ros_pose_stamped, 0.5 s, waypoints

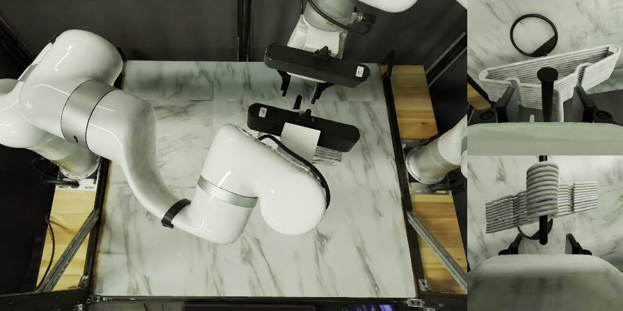R 47 -78 352, -30 9 -95, 26 97 1, 57. L -123 -37 343, 42 -12 -90, 26 96 0, 56. Camera -321 66 970, 34 0 -94, 1 -100 1
right_pose: {position: {x: 0.0467, y: -0.0777, z: 0.3520}, orientation: {x: -0.130, y: -0.979, z: -0.025, w: 0.156}}
right_gripper: {position: 0.0569}
left_pose: {position: {x: -0.1234, y: -0.0367, z: 0.3433}, orientation: {x: 0.129, y: 0.965, z: -0.031, w: 0.224}}
left_gripper: {position: 0.0563}

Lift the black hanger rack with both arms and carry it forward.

right_pose: {position: {x: 0.0385, y: -0.0778, z: 0.3318}, orientation: {x: -0.127, y: -0.980, z: -0.020, w: 0.154}}
right_gripper: {position: 0.0000}
left_pose: {position: {x: -0.1131, y: -0.0370, z: 0.3242}, orientation: {x: 0.126, y: 0.966, z: -0.030, w: 0.224}}
left_gripper: {position: 0.0000}
